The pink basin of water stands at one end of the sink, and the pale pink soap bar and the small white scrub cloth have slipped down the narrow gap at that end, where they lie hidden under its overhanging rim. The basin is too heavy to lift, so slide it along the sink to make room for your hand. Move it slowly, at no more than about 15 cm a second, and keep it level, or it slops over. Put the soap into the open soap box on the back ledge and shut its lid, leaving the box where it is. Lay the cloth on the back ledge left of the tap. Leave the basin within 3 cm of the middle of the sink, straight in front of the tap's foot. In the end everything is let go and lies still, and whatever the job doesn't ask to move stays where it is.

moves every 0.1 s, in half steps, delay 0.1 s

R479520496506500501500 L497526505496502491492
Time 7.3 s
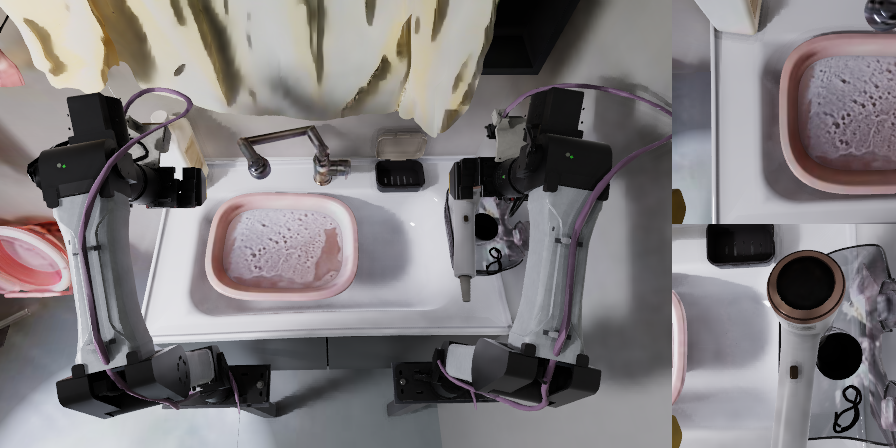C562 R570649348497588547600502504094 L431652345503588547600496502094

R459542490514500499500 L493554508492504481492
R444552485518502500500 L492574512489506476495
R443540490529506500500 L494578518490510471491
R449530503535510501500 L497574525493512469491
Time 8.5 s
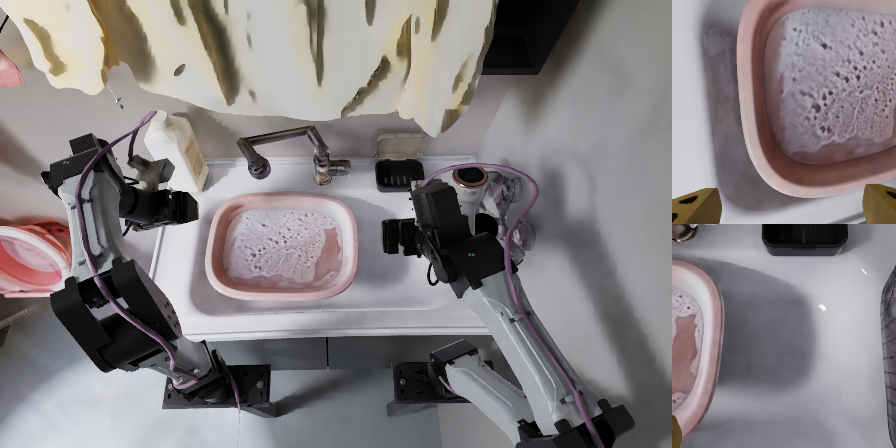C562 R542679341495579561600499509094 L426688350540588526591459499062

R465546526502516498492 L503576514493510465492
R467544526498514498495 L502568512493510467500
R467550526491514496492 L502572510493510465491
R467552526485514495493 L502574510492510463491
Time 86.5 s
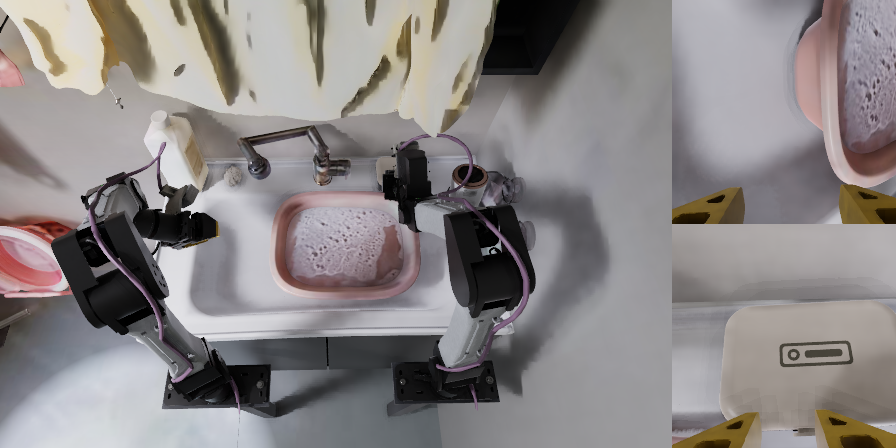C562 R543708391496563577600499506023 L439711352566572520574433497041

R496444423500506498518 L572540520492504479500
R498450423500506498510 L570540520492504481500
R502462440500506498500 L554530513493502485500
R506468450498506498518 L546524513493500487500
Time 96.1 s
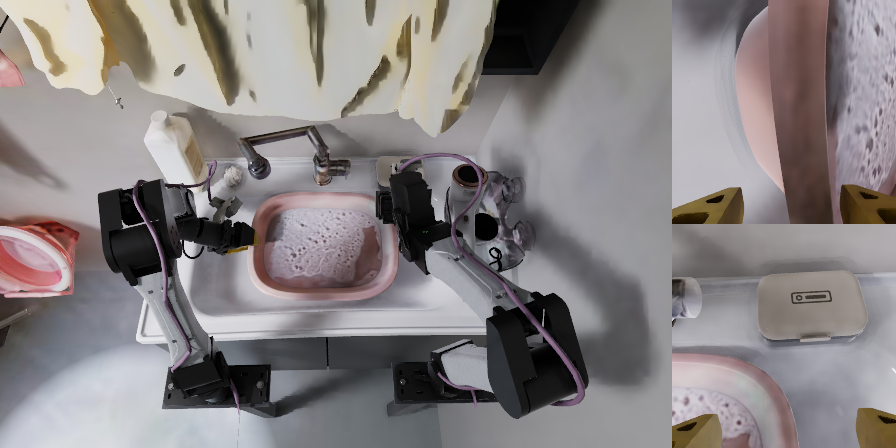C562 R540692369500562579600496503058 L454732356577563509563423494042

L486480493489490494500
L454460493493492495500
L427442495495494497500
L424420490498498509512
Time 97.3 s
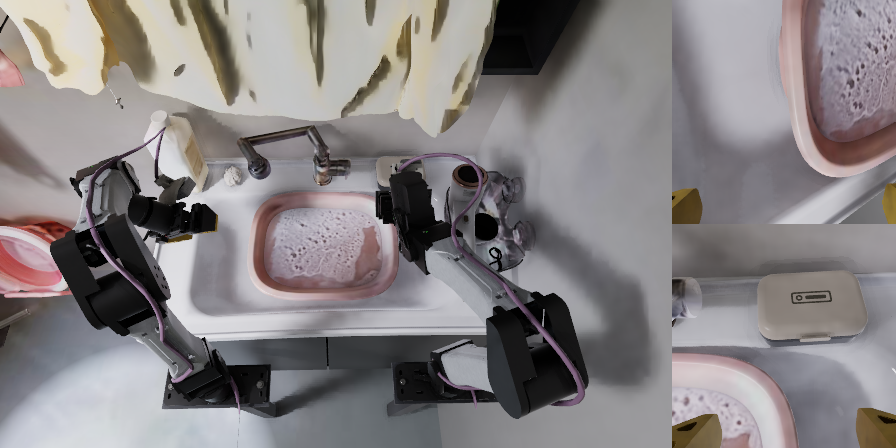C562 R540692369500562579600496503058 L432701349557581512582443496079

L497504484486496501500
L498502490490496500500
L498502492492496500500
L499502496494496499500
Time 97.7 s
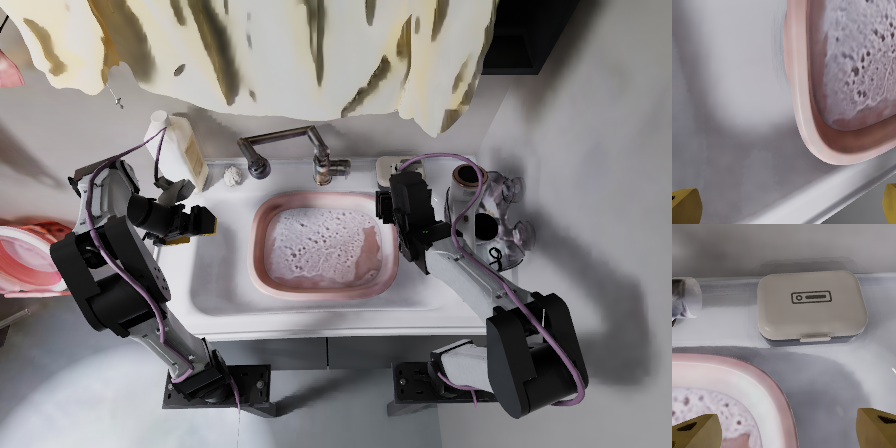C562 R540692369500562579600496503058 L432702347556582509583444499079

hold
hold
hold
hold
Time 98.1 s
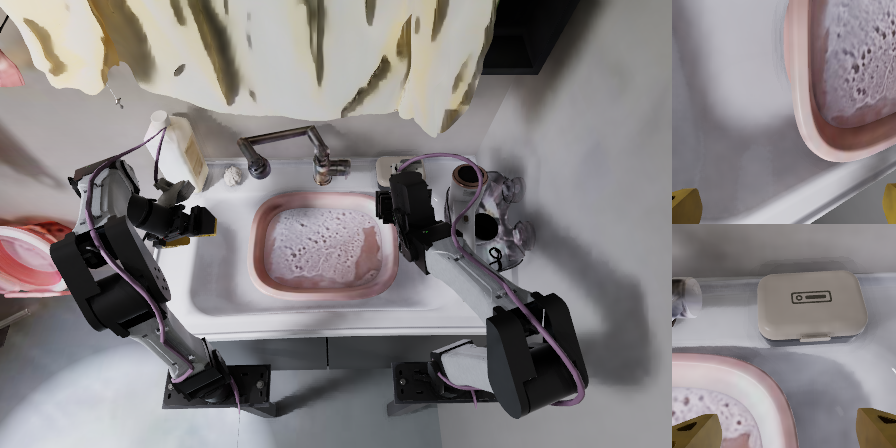C562 R540692369500562579600496503058 L432702346556582508583444501079

hold
hold
hold
hold
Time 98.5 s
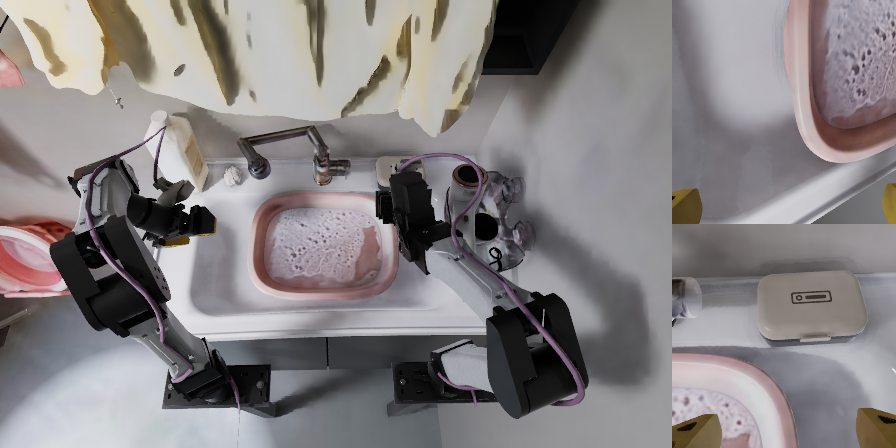C562 R540692369500562579600496503058 L432702347556582508583444501079

hold
hold
hold
hold
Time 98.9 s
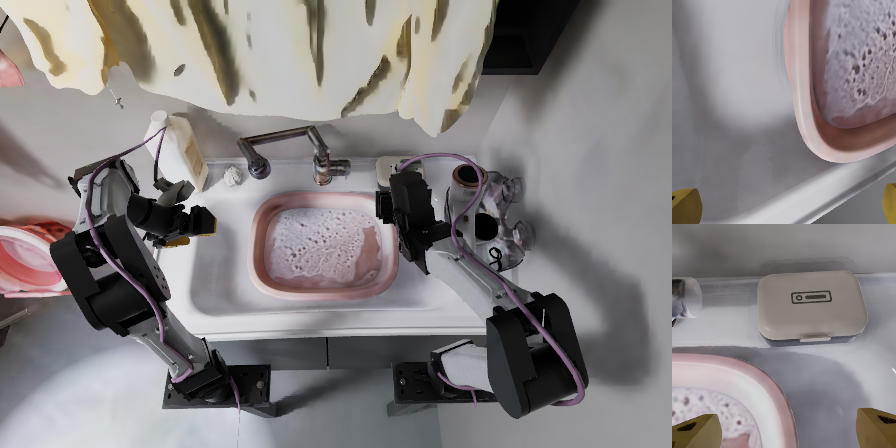C562 R540692369500562579600496503058 L432702347556582508583444501079

hold
hold
hold
hold
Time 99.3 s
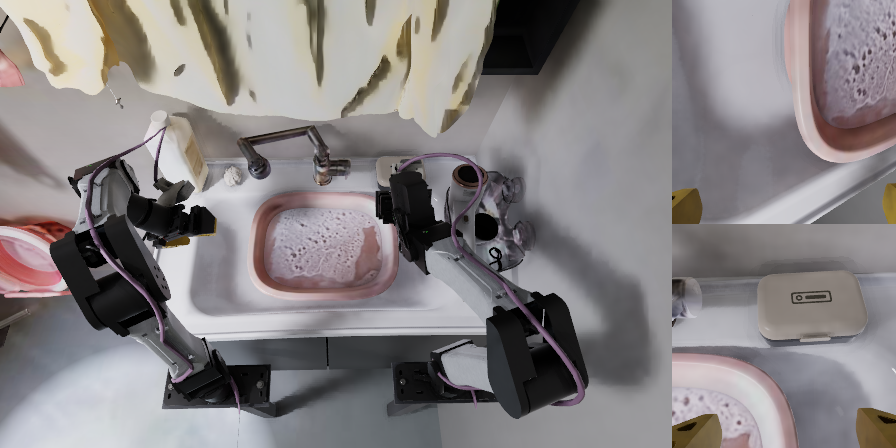C562 R540692369500562579600496503058 L432702347556582508583444501079

hold
hold
hold
hold
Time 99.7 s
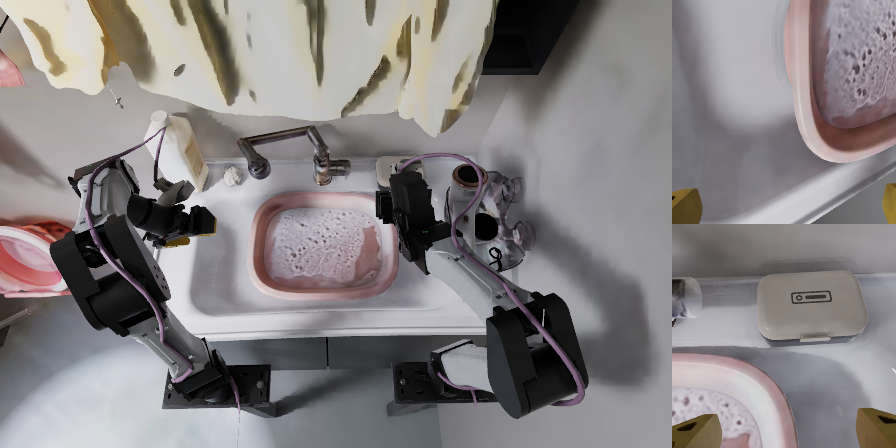C562 R540692369500562579600496503058 L432702347556582508583444501079

done
